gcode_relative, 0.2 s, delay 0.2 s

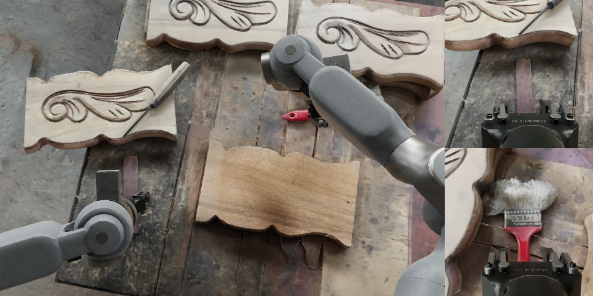R 580 -157 18, 8 -33 -94, -97 -23 0, 55. L 323 234 13, 41 9 -91, 22 -98 0, 55. Camera 88 -11 1183, 30 5 -95, 17 -98 0

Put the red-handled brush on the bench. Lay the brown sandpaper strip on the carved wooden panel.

T1 G91 G1 X0.1 Y-0.6 Z0.2 A0.0 B0.0 C-0.1 S54.7
T2 G91 G1 X0.5 Y-1.6 Z1.7 A0.1 B-0.2 C-0.1 S54.2
